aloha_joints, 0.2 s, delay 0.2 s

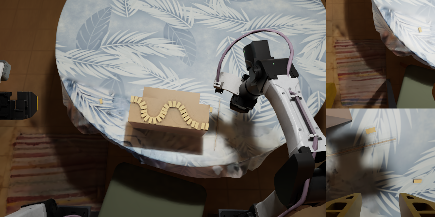R joints 6 104 90 -68 -3 -62, 366 -258 147, 14 8 -99, 93 -36 10, 36. L joints 13 78 97 -84 5 12, 276 358 308, 45 1 -90, 0 -100 -2, 94. Camera 30 -31 910, 37 1 -93, 2 -100 0
[0.227, 1.358, 1.697, -1.461, 0.094, 0.213, 1.00, 0.113, 1.810, 1.571, -1.187, -0.055, -1.089, 0.38]

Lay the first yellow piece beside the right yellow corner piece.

[0.227, 1.358, 1.697, -1.461, 0.094, 0.213, 1.00, 0.007, 1.970, 1.676, -1.152, -0.060, -1.214, 0.39]
